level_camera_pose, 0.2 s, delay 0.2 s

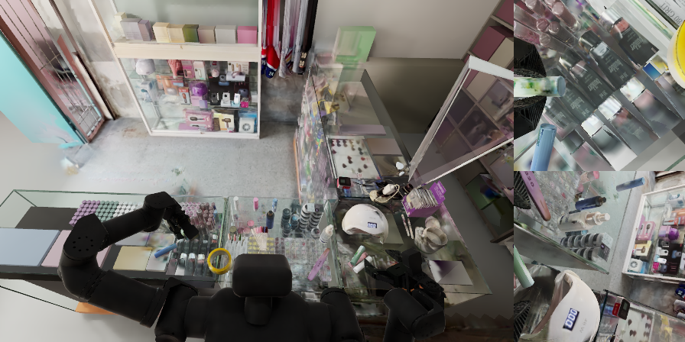R 455 936 358, -26 59 77, 94 -3 34, 95. L -342 1058 495, -5 100 4, -70 -1 -71, 20. Camera 1114, 0 77 64, 100 0 0
R614734340474559577594497534095 L415764374495600504430499429020

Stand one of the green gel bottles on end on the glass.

L415759374495600505430500429000
